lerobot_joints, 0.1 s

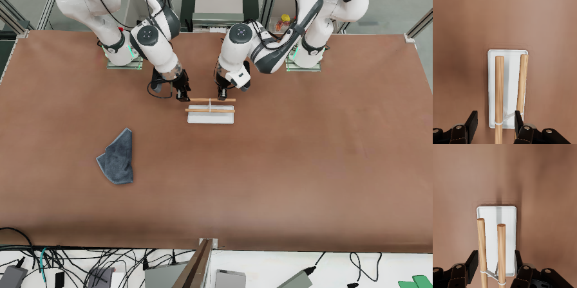R joints 12 2 36 -135 13 146 129, 350 -105 185, -1 21 -98, -100 3 2, 51. L joints -19 12 -34 -122 -2 140 -142, 345 39 192, -2 -15 -99, 100 0 -2, 51. Camera 870 38 1043, -32 -1 -95, -1 100 -1
{"right_j1.pos": 12.1, "right_j2.pos": 2.3, "right_j3.pos": 36.3, "right_j4.pos": -134.9, "right_j5.pos": 13.1, "right_j6.pos": 146.2, "right_j7.pos": 129.2, "right_grip.pos": 58, "left_j1.pos": -18.6, "left_j2.pos": 11.8, "left_j3.pos": -33.7, "left_j4.pos": -122.3, "left_j5.pos": -1.6, "left_j6.pos": 139.7, "left_j7.pos": -141.8, "left_grip.pos": 58}

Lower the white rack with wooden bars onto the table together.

{"right_j1.pos": 11.2, "right_j2.pos": -10.0, "right_j3.pos": 34.6, "right_j4.pos": -137.9, "right_j5.pos": 21.3, "right_j6.pos": 138.0, "right_j7.pos": 121.4, "right_grip.pos": 58, "left_j1.pos": -16.1, "left_j2.pos": 2.1, "left_j3.pos": -33.7, "left_j4.pos": -125.1, "left_j5.pos": -7.3, "left_j6.pos": 133.7, "left_j7.pos": -136.2, "left_grip.pos": 58}
